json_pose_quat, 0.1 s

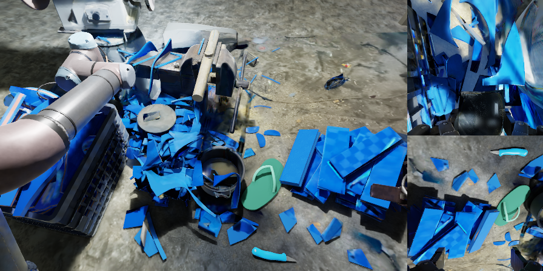R 368 -353 407, 46 2 -89, -2 100 1, 88. L 660 523 134, 0 0 -100, 98 -17 0, 60. Camera 127 4 857, 54 12 -83, 23 -97 1
{"right": {"position": [0.368, -0.353, 0.407], "rotation": [0.238, -0.008, 0.971, 0.008], "gripper": 0.088}, "left": {"position": [0.660, 0.523, 0.134], "rotation": [0.000, 0.766, 0.643, 0.001], "gripper": 0.060}}

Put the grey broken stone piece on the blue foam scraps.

{"left": {"position": [0.659, 0.523, 0.118], "rotation": [-0.002, 0.767, 0.641, 0.000], "gripper": 0.021}}
